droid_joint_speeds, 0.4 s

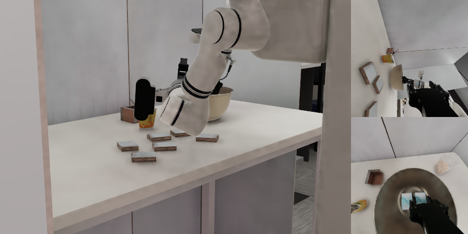R joints 52 85 -150 -62 56 44 57, 475 -259 60, 40 -3 -92, -10 -100 -1, 46. L joints 5 -129 -76 -42 38 -68 70, 328 8 170, 68 -73 11, -15 1 99, 61. Camera -524 913 326, 68 -70 -21, -72 -70 0

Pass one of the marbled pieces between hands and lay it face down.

[-0.01, 0.00, -0.01, 0.01, -0.01, -0.02, 0.00, 0.28, 0.00, 0.00, 0.00, 0.00, 0.00, 0.00, 0.00, 0.00]
